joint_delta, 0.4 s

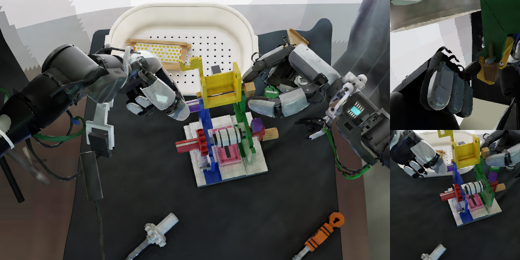R joints -41 -75 93 -12 42 23, 507 -40 139, -29 96 1, -96 -29 0, 30, tips 14 102 81, 16 46 85, 20 76 14, 36 76 4, 53 77 -6. L joints 9 -70 78 6 47 -13, 470 83 119, 6 -96 -26, 67 23 -71, 25, tips 43 -96 61, 38 -45 64, 22 -65 6, 36 -66 -10, 51 -64 -22. Camera 148 15 843, 36 5 -93, 8 -100 -2

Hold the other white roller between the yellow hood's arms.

R500500500500500500505t500499500i500501500 L499501500493493500514t500497501i500502501
